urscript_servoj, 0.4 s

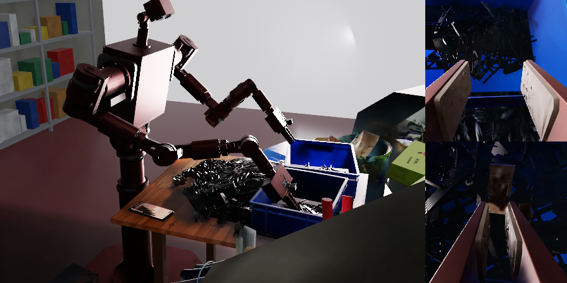R joints 165 -99 -113 -34 9 59 27, 671 -132 66, 60 8 -80, -4 -99 -13, 10. L joints 27 93 -41 -83 -7 91 -57, 586 208 192, 65 -2 -76, 10 -99 11, 35. Camera 923 -1679 872, -32 88 -34, 94 34 0
servoj([2.8788, -1.7209, -1.9713, -0.5857, 0.1487, 1.0384, 0.4633]) # right
rq_move(221) # right
servoj([0.4768, 1.6248, -0.7204, -1.4429, -0.1225, 1.5952, -0.9969]) # left
rq_move(134) # left

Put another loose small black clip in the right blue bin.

servoj([2.8618, -1.7347, -1.9186, -0.5797, 0.0971, 1.0207, 0.4418]) # right
rq_move(255) # right
rq_move(137) # left
